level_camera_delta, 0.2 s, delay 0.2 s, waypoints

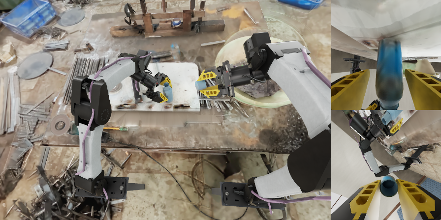R 79 416 293, -95 31 1, 22 70 -68, 31. L -49 618 399, 73 64 -23, 27 4 96, 69. Camera 700, -8 89 45, 100 9 0

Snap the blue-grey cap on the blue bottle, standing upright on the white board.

R500500500501500500469 L469447510519500497501
